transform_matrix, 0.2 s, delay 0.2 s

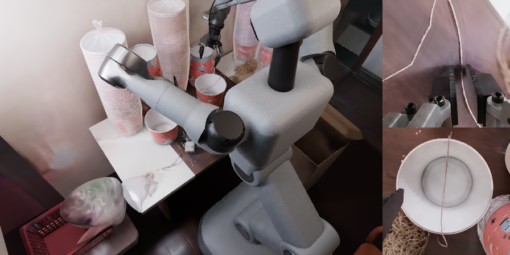R 473 -144 273, -5 25 -97, 99 16 -1, 90. L 250 130 12, 0 0 -100, 61 79 0, 11. Camera -283 525 1088, 48 -36 -80, -61 -79 -1
right matrix: -0.155 0.987 -0.050 0.473 0.955 0.163 0.247 -0.144 0.252 -0.010 -0.968 0.273; gripper: 0.090
left matrix: -0.794 0.608 -0.002 0.250 0.608 0.794 0.000 0.130 0.002 -0.001 -1.000 0.012; gripper: 0.011

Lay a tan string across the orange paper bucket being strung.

right matrix: -0.156 0.987 -0.051 0.473 0.955 0.163 0.247 -0.144 0.252 -0.010 -0.968 0.273; gripper: 0.091
left matrix: -0.793 0.609 -0.004 0.250 0.609 0.793 -0.002 0.131 0.002 -0.004 -1.000 0.010; gripper: 0.000
